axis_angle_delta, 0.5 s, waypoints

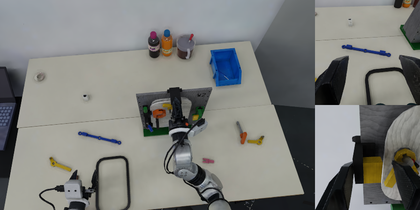R 422 -51 311, 100 0 -2, -2 0 -100, 45. L 251 278 180, 94 -8 -33, -8 -100 1, 61. Camera 79 22 1017, 44 -2 -90, -8 -100 -2

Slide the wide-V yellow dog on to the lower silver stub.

right position: -3.5 0.0 0.5; rotation: -0.05 -1.00 -0.02 1.7; gripper: 4.5
left position: 0.0 0.0 0.0; rotation: -0.31 -0.83 0.46 0.1; gripper: 6.2
